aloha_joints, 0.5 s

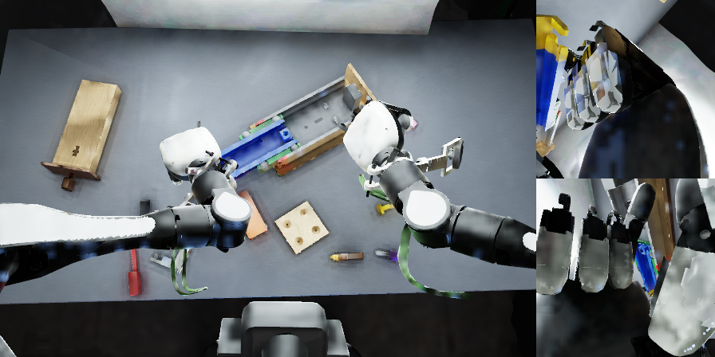R joints -33 -55 43 -99 -38 -4, 442 -197 128, 12 -17 -98, -86 -52 -1, 24, tips 39 97 68, 40 48 75, 25 72 4, 39 72 -9, 55 69 -26. L joints 31 -83 55 76 90 -50, 414 134 53, 26 -42 -87, 86 52 1, 57, tips 27 -111 72, 31 -31 74, 17 -69 6, 32 -69 -7, 46 -70 -20. Camera 155 8 867, 29 2 -96, 0 -100 -2
[0.538, -1.449, 0.960, 1.333, 1.577, -0.877, 0.59, 0.027, -0.111, 0.072, 0.031, -0.031, 0.074, 0.017, -0.069, 0.006, 0.032, -0.069, -0.007, 0.046, -0.070, -0.020, -0.579, -0.968, 0.747, -1.732, -0.657, -0.073, 0.24, 0.039, 0.097, 0.068, 0.040, 0.048, 0.075, 0.025, 0.072, 0.004, 0.039, 0.072, -0.009, 0.055, 0.069, -0.026]

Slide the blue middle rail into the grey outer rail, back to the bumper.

[0.471, -1.614, 1.129, 1.305, 1.583, -0.823, 0.13, 0.027, -0.111, 0.072, 0.031, -0.031, 0.074, 0.017, -0.069, 0.006, 0.032, -0.069, -0.007, 0.046, -0.070, -0.020, -0.579, -0.968, 0.747, -1.732, -0.657, -0.073, 0.31, 0.039, 0.096, 0.068, 0.040, 0.049, 0.075, 0.025, 0.072, 0.004, 0.039, 0.072, -0.009, 0.054, 0.069, -0.026]
